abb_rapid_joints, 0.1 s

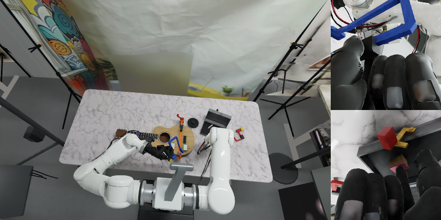R joints -173 84 86 -81 126 6 -39, 515 -356 39, 50 35 -80, -34 92 19, 29, tips 17 -135 208, 30 -158 195, 12 -122 113, 25 -126 115, 25 -115 98. L joints 70 -34 -46 -117 131 5 68, 275 1 304, 47 -75 -47, -65 -65 39, 16, tips -9 154 187, 1 166 191, -9 130 109, -4 126 98, 9 126 85. Camera -80 13 1416, 50 3 -87, 7 -100 0
T_ROB_R: MoveAbsJ [-173.5,84.2,86.0,-81.1,125.7,5.8,-38.7], vmax, fine, tool0;
T_ROB_R: g_MoveTo 28.6;
T_ROB_R: Set_thumb [17.0,-135.5,208.0];
T_ROB_R: Set_index [29.6,-157.9,194.7];
T_ROB_R: Set_middle [12.3,-121.8,112.7];
T_ROB_R: Set_ring [25.3,-125.8,114.8];
T_ROB_R: Set_little [25.1,-115.0,98.0];
T_ROB_L: MoveAbsJ [69.6,-33.9,-46.2,-116.6,131.0,5.1,68.2], vmax, fine, tool0;
T_ROB_L: g_MoveTo 16.0;
T_ROB_L: Set_thumb [-9.2,154.3,186.8];
T_ROB_L: Set_index [0.8,166.4,190.5];
T_ROB_L: Set_middle [-8.6,130.1,108.9];
T_ROB_L: Set_ring [-4.0,126.4,97.5];
T_ROB_L: Set_little [8.6,125.7,85.1];

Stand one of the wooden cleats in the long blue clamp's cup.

T_ROB_R: MoveAbsJ [-173.8,84.5,83.1,-82.2,118.1,0.5,-36.8], vmax, fine, tool0;
T_ROB_R: g_MoveTo 32.4;
T_ROB_R: Set_thumb [17.4,-135.7,207.8];
T_ROB_R: Set_index [29.7,-157.6,194.5];
T_ROB_L: g_MoveTo 0.0;
T_ROB_L: Set_thumb [-9.7,154.5,186.8];
T_ROB_L: Set_index [0.6,166.7,190.7];
T_ROB_L: Set_ring [-3.9,126.4,97.6];
